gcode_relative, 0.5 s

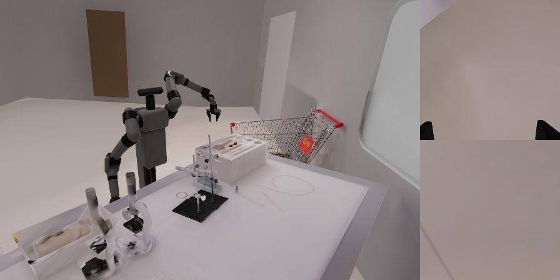R 213 -396 -319, 53 -22 -82, 27 -87 41, 89. L 74 534 262, 0 0 -100, -45 -89 0, 52. Base. Camera 1641 -921 874, -70 63 -34, 67 74 0

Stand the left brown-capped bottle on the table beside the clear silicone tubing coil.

T2 G91 G1 X0.0 Y0.0 Z0.0 A0.0 B0.0 C0.0 S51.5
M100 (base) 24.2 -5.7 -1.9
